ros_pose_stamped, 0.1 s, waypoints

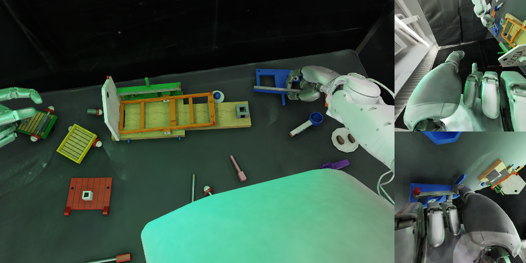R 595 -296 24, 18 46 -87, -93 36 -1, 6, tips -40 -87 193, -40 -100 193, -25 -78 97, -5 -81 92, 14 -86 82. L 479 313 313, -1 -99 -13, 83 6 -56, 38, tips -49 71 197, -48 118 197, -27 76 99, -5 78 94, 13 84 84. Camera 159 60 799, 41 -7 -91, -17 -98 0
right_pose: {position: {x: 0.5945, y: -0.2963, z: 0.0242}, orientation: {x: -0.548, y: 0.796, z: 0.143, w: 0.213}}
right_gripper: {position: 0.0059}
right_thumb: {thumb_x: -0.0404, thumb_y: -0.0871, thumb_z: 0.1934}
right_index: {index_x: -0.0401, index_y: -0.0997, index_z: 0.1930}
right_middle: {middle_x: -0.0252, middle_y: -0.0780, middle_z: 0.0969}
right_ring: {ring_x: -0.0047, ring_y: -0.0809, ring_z: 0.0915}
right_little: {little_x: 0.0136, little_y: -0.0863, little_z: 0.0817}
left_pose: {position: {x: 0.4788, y: 0.3128, z: 0.3128}, orientation: {x: 0.355, y: 0.662, z: -0.586, w: 0.304}}
left_gripper: {position: 0.0379}
left_thumb: {thumb_x: -0.0491, thumb_y: 0.0713, thumb_z: 0.1968}
left_index: {index_x: -0.0478, index_y: 0.1175, index_z: 0.1970}
left_middle: {middle_x: -0.0265, middle_y: 0.0761, middle_z: 0.0985}
left_ring: {ring_x: -0.0055, ring_y: 0.0784, ring_z: 0.0940}
left_little: {little_x: 0.0128, little_y: 0.0843, little_z: 0.0839}

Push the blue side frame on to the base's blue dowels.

right_pose: {position: {x: 0.5945, y: -0.2969, z: 0.0397}, orientation: {x: -0.550, y: 0.795, z: 0.142, w: 0.215}}
right_gripper: {position: 0.0000}
right_thumb: {thumb_x: -0.0408, thumb_y: -0.0863, thumb_z: 0.1938}
right_index: {index_x: -0.0402, index_y: -0.0999, index_z: 0.1931}
left_pose: {position: {x: 0.4785, y: 0.3125, z: 0.3129}, orientation: {x: 0.355, y: 0.662, z: -0.586, w: 0.304}}
left_gripper: {position: 0.0399}
left_thumb: {thumb_x: -0.0489, thumb_y: 0.0719, thumb_z: 0.1966}
left_index: {index_x: -0.0475, index_y: 0.1166, index_z: 0.1968}
left_little: {little_x: 0.0128, little_y: 0.0843, little_z: 0.0838}
